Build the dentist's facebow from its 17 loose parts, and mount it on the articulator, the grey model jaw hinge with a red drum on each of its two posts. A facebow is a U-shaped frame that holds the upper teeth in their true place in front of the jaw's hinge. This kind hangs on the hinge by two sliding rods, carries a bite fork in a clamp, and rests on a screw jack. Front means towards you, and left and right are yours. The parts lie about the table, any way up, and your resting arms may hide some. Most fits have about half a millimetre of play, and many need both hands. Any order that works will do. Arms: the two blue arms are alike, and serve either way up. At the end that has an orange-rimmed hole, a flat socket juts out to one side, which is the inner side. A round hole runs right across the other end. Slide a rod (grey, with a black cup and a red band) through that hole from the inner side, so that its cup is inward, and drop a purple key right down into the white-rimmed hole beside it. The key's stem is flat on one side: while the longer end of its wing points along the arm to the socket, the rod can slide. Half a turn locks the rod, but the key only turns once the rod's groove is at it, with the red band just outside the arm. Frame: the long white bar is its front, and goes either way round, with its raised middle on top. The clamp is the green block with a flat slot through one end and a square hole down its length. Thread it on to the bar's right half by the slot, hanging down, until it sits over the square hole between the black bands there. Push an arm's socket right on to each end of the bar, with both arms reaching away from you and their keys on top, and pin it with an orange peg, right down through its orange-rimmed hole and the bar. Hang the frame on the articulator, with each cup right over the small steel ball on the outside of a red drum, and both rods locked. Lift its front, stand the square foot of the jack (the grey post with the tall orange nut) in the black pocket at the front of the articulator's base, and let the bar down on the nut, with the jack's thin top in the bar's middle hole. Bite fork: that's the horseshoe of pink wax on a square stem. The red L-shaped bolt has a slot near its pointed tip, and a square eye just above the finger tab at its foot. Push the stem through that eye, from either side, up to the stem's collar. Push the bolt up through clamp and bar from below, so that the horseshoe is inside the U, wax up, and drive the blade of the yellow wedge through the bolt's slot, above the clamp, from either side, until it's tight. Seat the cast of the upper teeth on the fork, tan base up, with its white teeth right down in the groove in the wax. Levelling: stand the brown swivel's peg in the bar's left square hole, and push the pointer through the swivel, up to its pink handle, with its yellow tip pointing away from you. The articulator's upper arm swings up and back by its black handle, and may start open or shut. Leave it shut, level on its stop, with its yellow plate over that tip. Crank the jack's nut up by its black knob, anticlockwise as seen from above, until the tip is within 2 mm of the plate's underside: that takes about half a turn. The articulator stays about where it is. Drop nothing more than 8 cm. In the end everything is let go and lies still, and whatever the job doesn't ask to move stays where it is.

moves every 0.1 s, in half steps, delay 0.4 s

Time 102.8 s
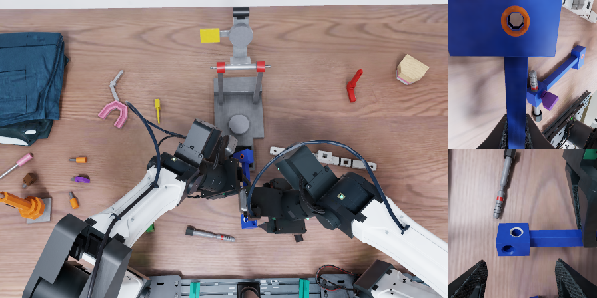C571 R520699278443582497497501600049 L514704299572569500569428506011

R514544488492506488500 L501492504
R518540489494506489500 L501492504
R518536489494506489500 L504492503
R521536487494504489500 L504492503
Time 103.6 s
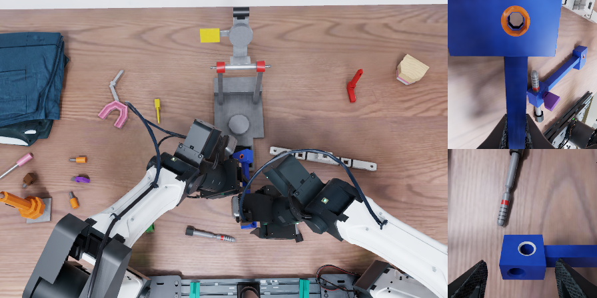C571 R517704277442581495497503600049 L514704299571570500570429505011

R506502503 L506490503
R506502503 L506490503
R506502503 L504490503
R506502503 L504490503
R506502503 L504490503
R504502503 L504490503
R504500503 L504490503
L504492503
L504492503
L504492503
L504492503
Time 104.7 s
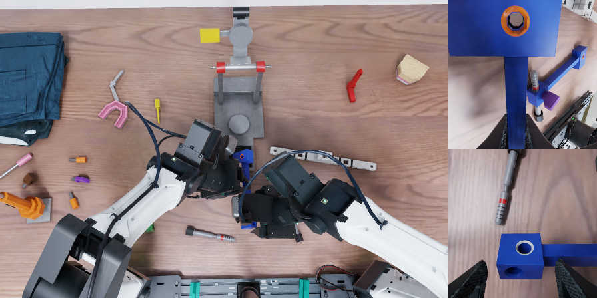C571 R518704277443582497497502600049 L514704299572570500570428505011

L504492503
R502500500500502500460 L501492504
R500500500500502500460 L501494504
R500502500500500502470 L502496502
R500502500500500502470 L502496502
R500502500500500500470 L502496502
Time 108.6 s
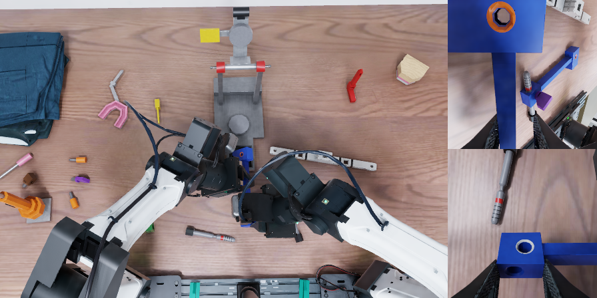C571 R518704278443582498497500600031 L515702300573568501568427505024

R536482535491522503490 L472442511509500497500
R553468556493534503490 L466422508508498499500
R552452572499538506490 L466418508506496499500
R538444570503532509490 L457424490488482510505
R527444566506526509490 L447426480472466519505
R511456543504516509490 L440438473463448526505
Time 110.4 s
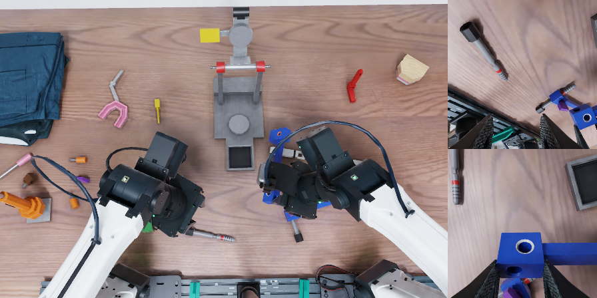C571 R530699289445583509522504597031 L484695281537593502540483590034

R497482508 L472542477487490518500
R494484509504500503490 L479526480490496512500
R492484509506500501490 L481522480488498508500
R494484509506500501490 L481522480488498508500
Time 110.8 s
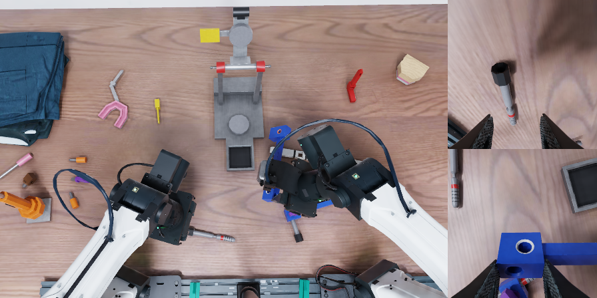C571 R529699290444582510523504597031 L480708280528596501522492597034

R496486511506502501490 L481524480488498510500
R496486511506500501490 L484524479490500510500
R496486511506500501490 L484522479490500510500
R496484511506500501490 L481522480490500510500
R496484511 L481522480490498510500
R496484511506502501490 L481522480490498510500
R496486511 L481522480490498510500
R496486511 L481522480490498510500
R496486509 L481522480490498510500
R494486509 L481522480490498510500
R494486509 L481522480490498510500
R494486509 L481522480490498510500
R494484509 L485520483490500508500
R494486509 L488512490493500507500
R494486509 L493508495
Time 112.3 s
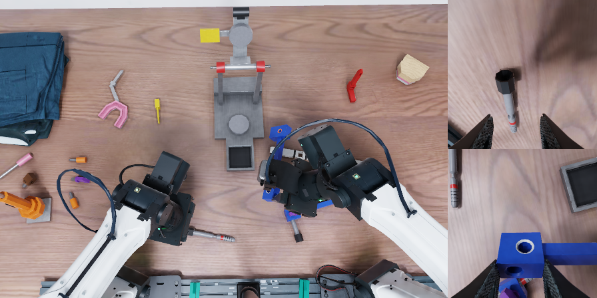C571 R529699290445583510523504597031 L479709279527596501521493598034

R495488507 L494504497
R495488507 L494504497
R495488507 L494504497
R495488507 L494502497
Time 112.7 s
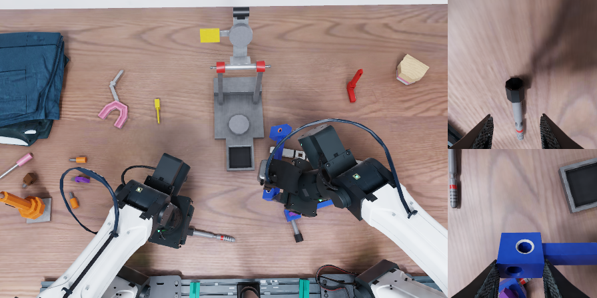C571 R529698290445583510523503597031 L478711278525597498521497598034

R495488507 L494502497
R497490508 L494502497
R497494506 L494504497
R499496504 L494502497
L494502497
L494502497
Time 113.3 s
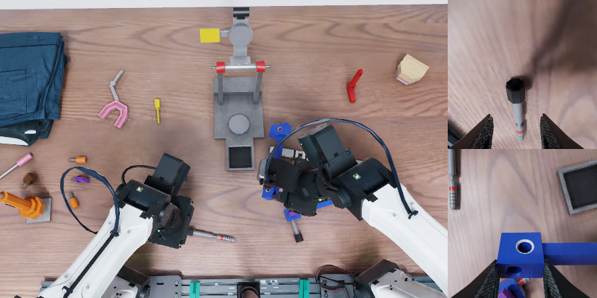C571 R529697291444582512523502597031 L478711278525597497521497598034

L496502497
L496502497
L499518496499496504500
L501532496501492506500
L501542494499490506500
L505542493497488504500
L505534493497492504500
L503528492497494504500
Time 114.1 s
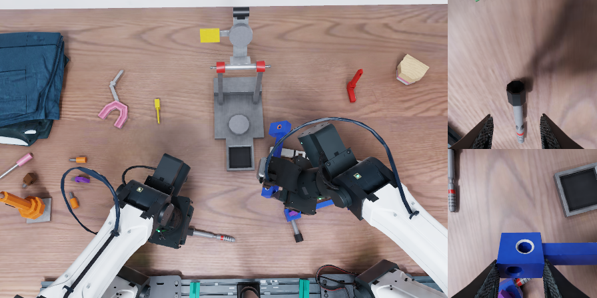C571 R529697291444582512523501597031 L478713278524597498519497598034

L503520496
L503518496
L503512496
L501510496
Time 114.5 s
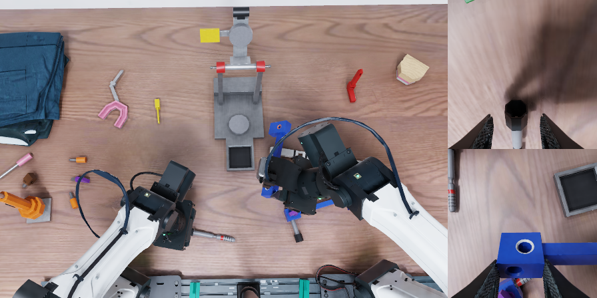C571 R529697291444582512523501597031 L479719277523597499515497599034

L501506496
L501504496
L500502498500502498500
L502502498499502496500
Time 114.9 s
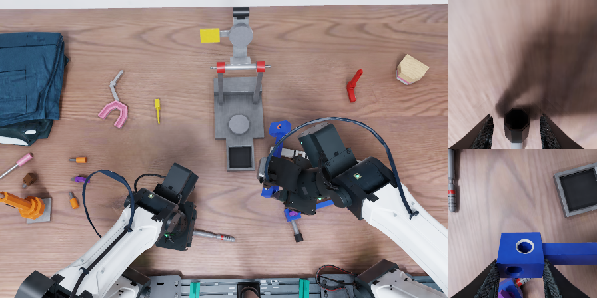C571 R529697291444582512523501597031 L479721277523597499514498599034

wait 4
L502500498498502498492
L500500498498502498492
L500500500500500498484
L500500500500500500484
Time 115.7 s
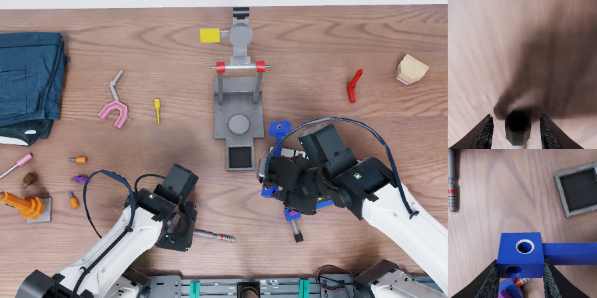C571 R529697291444582512523501597031 L480721277523597499514498599034

L500500500500500500487
L500500500500500500489
L500500500500500500493
L500500500500500500493
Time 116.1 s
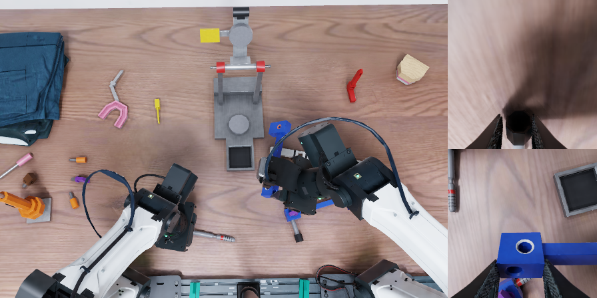C571 R529697291444582512523501597031 L480721277524597498515498599017

L500500500500500500493
hold
hold
hold
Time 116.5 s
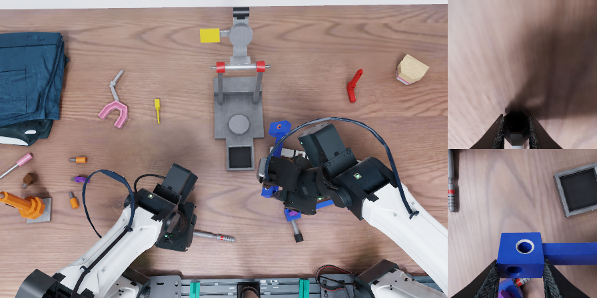C571 R529697291444582512523501597031 L480721277524597498515498599017

L504466509505500497490
L509432518507500495490
L506424525507506493490
L503432537508510489490
L483454538501516482490
L470466543499522473490
L458472551503528460490
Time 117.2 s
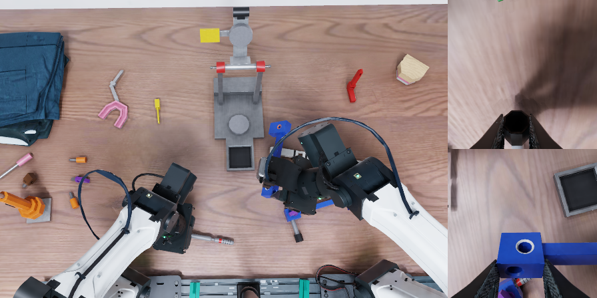C571 R529697291444582512523501597031 L479715277524597497515499599017

L456472553509534451490
R473498493502504500490 L451468560527534440490
R447494488504510501490 L447464568540534434490
R408494481508518503490 L442462573563526434490
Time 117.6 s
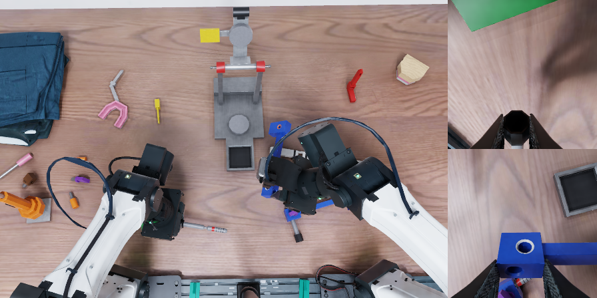C571 R529697291444582512523501597031 L472712282533594492515503599017

R388498478507528505490 L439460580581518435490
R374498477506538513490 L443460577591508447490
R372496479505544519490 L448462576595502460490
R381492485502546525490 L465466559580496474490
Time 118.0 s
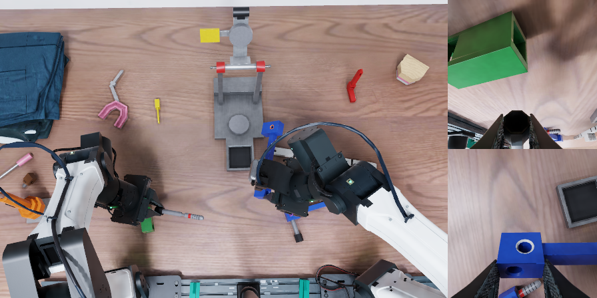C571 R520695290442580516522497597031 L461709290560580496519490598017

R392490489499544530490 L475472546566494481490
R419494496497540526490 L490478531543496487490
R440496497494532521490 L499484518526498492490
R469500503496524513490 L504488511513500494490
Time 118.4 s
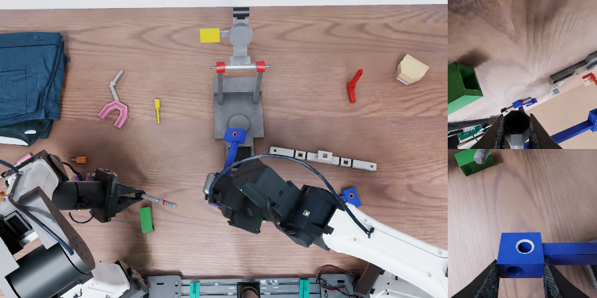C571 R495694284435571526532494595031 L451707298577559525509451587017

R487498506497516508490 L503492507509498496490
R497488504503510505490 L501494506505498495490
R498476502507504507490 L501494504501496494490
R498476502507502505490 L501494506
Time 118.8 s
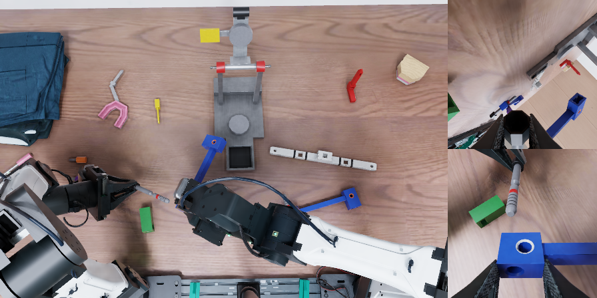C571 R482693282431563535545501589031 L450704301579551534506437578017

R498478502505502505490 L501494506
R498478500505502505490 L501494504
R498478500505502505490 L499494504
R498480500505502505490 L499494504
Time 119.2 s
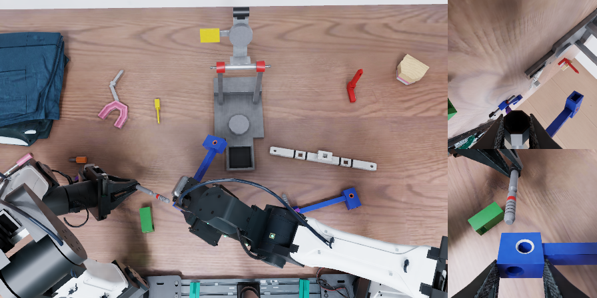C571 R482693283431562537548501588031 L450704301579550535506437577017

R498480500505500505490 L501494504
R498480500505500505490 L501494504
R498480500505500505490 L501494504
R498480500505502505490 L501494504
R498480500505500505490 L501494504
R498482500505502505490 L501494504
R498484500 L501496504
R498486500 L499496504
R498486500
R500486498
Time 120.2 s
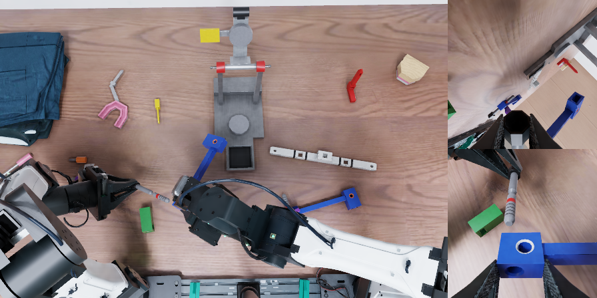C571 R482692283431562537548501588031 L450704301579549536505436577017

R500486498
R500486498
R500490498
R500490498
